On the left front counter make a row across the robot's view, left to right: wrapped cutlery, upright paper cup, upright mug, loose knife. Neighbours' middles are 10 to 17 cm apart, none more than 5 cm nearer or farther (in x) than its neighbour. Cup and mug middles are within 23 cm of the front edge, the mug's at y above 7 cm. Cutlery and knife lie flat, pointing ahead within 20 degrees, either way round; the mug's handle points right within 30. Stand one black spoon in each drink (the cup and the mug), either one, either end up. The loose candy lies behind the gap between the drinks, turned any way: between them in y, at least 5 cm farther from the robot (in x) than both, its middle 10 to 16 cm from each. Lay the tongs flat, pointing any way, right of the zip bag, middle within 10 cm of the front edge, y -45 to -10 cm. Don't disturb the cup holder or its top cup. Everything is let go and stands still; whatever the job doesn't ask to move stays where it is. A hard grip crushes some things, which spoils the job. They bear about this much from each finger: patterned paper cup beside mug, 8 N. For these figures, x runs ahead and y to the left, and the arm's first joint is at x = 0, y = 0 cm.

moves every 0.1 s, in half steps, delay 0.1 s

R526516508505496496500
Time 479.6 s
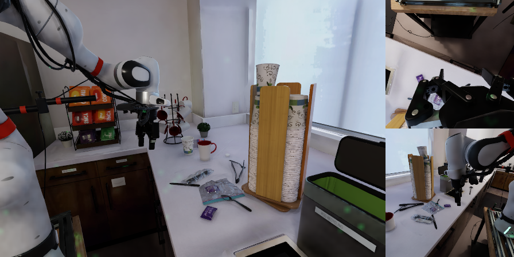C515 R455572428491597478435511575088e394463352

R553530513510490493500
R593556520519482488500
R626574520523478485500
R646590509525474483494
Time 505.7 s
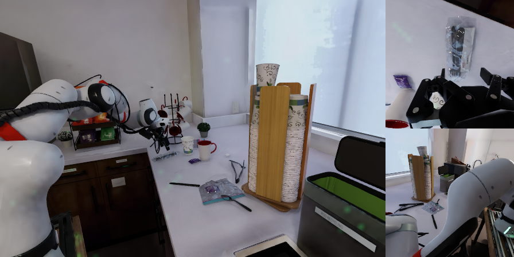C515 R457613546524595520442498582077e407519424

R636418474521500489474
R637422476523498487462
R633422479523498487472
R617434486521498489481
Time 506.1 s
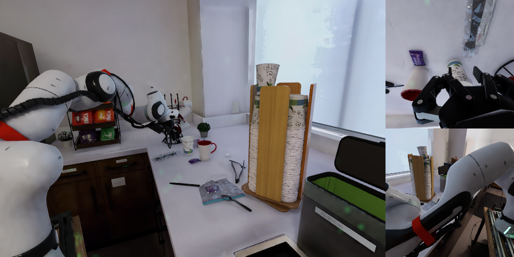C515 R479600542530591529443493582045e412511420

R605446493520500490491
R575484506515498493500
R549518518512498496500
R524526525509498498500
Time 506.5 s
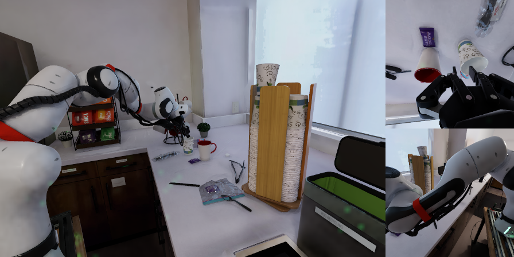C515 R492595540534588534443490582036e416508418

R511524527507498500500
R509516528507498500500
R511506527509498498500
R513502527509498498500
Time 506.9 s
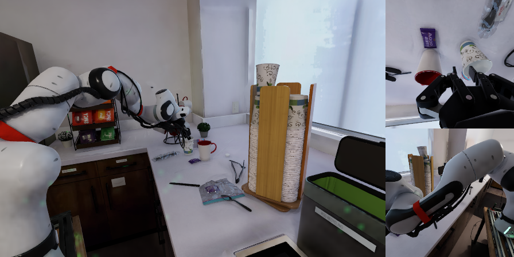C515 R492597540534588534443490581036e417510418

R513502527509498498500
R513502523506498498500
R512502519
R508500514
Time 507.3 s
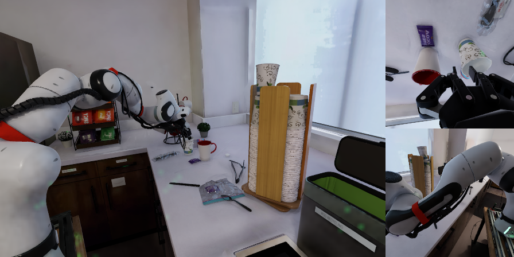C515 R493598542534587537442488581036e417511419

R503498508
R498498504
R497496500
R496498498
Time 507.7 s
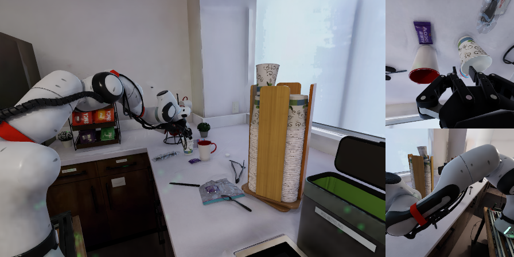C515 R494598543534586538442488580036e418513419

R498498497
R499500496
R499500496
R504514502
R509528508
R514540515
R517548522
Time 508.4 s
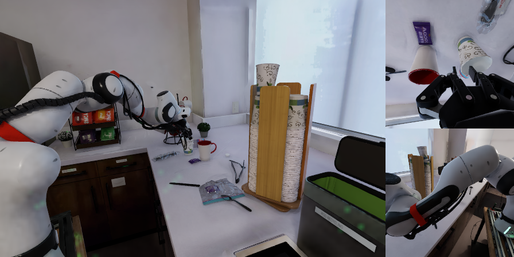C515 R494600544534586537442488580036e419515420

R519550525
R520550530
R515534523
R511520517
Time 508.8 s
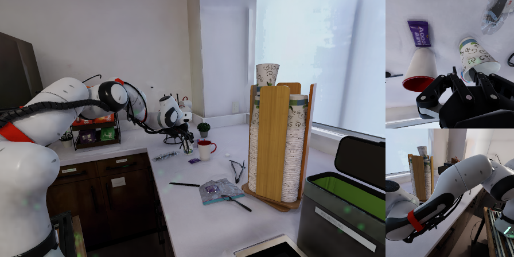C515 R497607546534586538442488580036e421521422

R504508512498500501474
R500500507500500503474
R498498504500500503478
R498500501498500501488
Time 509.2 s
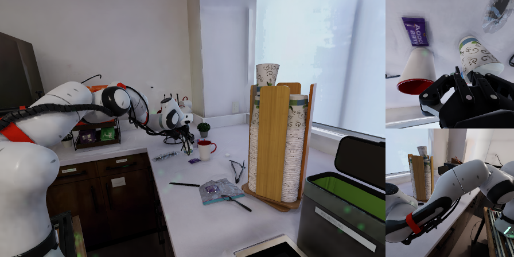C515 R497608548534586539442487580013e422525422

hold
R500504497
R500504497
hold
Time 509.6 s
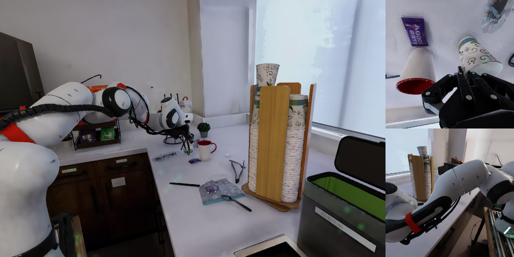C515 R497608548534586538442487580010e422525422

hold
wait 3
R500498500506500505500
R500498503512500509500
R496496505522500516500
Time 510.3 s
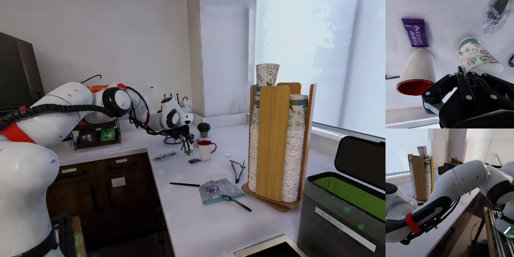C515 R497608548532586539442485580010e423525422

R495494506530500520500
R492494503530500520500
R488492497527500519500
R482490493522500516500
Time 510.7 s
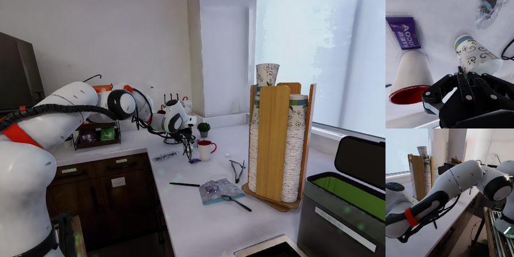C515 R499609550524582551445468577010e428525420

R478488494517500512500
R477480493510500507500
R478474491
R478460491
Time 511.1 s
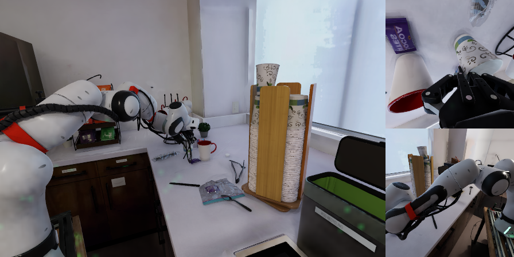C515 R498607551520580557446460574010e431524418

R480448490
R482458486
R481474485
R481490482
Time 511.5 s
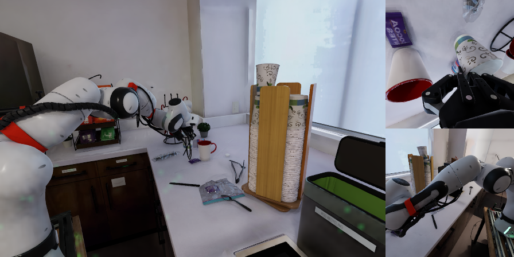C515 R498601552521578559446459574010e430521418

R481500482
R479502483
R481500485
R482498486
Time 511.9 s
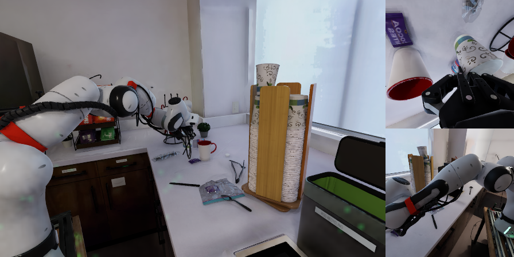C515 R498601551520579558446459574010e430519417

R486502488
R492508489
R497510492
R500510497
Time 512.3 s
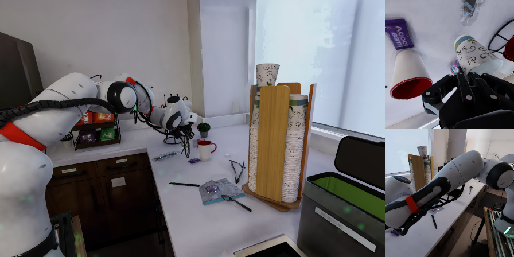C515 R496600550519580557446460574010e429517417

R503506500
R502502503
R504498505
R504498505
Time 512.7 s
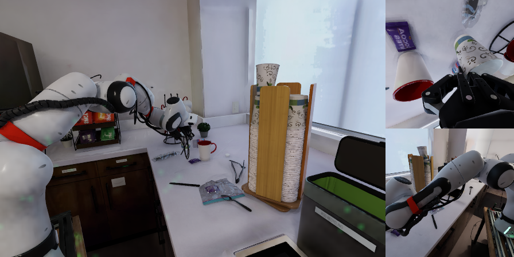C515 R496601549520580557447460574010e429517416

R504498505
R504498505
R504498505
R504498505
R502498506
R502500503
R502500503
hold
R501502502
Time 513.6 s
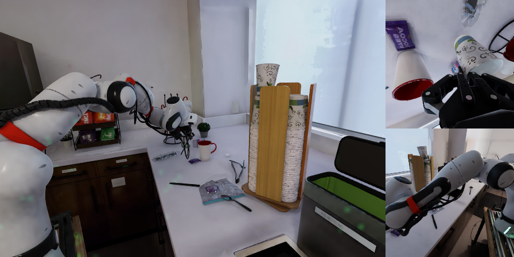C515 R496601549520579558447459574010e429516416

R501504502
R501504502
R501504502
R492482486496492498500
R484458469495484496500
R463444432494470495500
R443438395489458496500
R424456361485448494500
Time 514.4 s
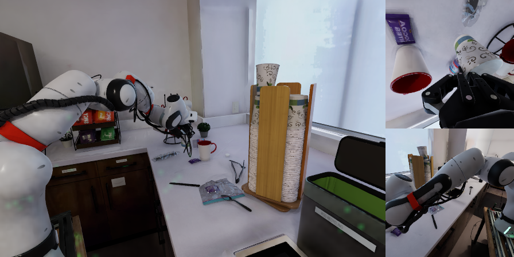C515 R495596547516579559437462568010e431511412

R411474341486444491500
R402510338484444489500
R403536343487444487500
R418558374489458489500
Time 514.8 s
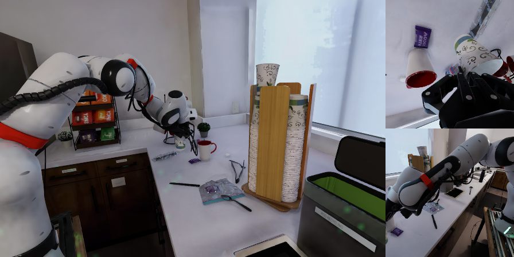C515 R486595530503582557419468550010e435498401

R436566403493470490500
R454556437495482494500
R465542461498488494500
R474526479499494496500
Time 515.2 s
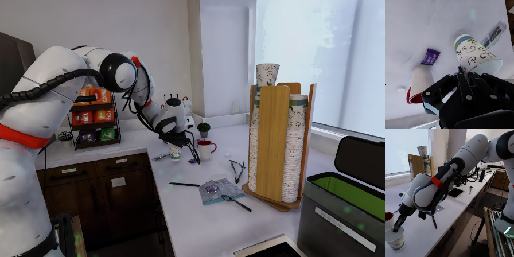C515 R481605519499584555413472541010e439494396

R480518487
R483510491
R483504491
R482500493
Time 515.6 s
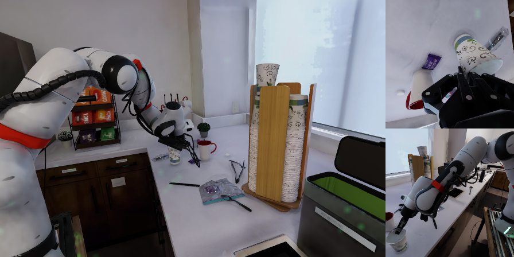C515 R480608518499584554413473541010e439495396

R482498493
R484496492502498499523
R484496492502498499523
R486498491502498499520
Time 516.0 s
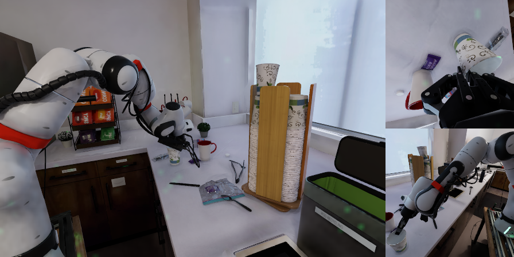C515 R479608519499584555413473540023e439495396

R490498490499498498511
R496496491
R498494491
R501492494
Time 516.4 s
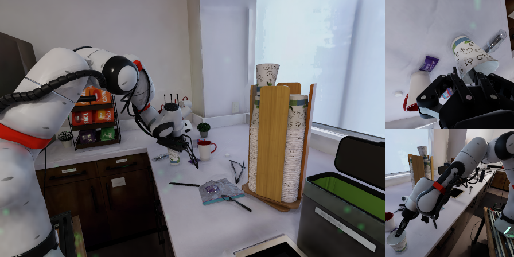C515 R478608518499583555412473540034e439495396

R501494494
R500498497
hold
hold
